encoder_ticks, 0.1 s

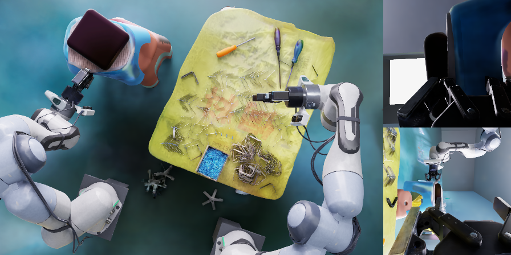R joints -28 45 26 -89 58 80 -40, 581 -124 276, -34 94 0, 0 0 100, 88. L joints 55 30 -9 -144 -117 97 88, 506 492 115, 97 -26 0, 0 3 -100, 46. Camera 410 51 1592, 0 0 -100, 33 -94 0
1730,2558,2338,1032,2711,2954,1596,88,2676,2393,1945,409,711,3150,3055,46

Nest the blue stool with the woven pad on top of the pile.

1730,2558,2338,1032,2711,2954,1596,88,2644,2441,1932,503,745,3179,2996,6
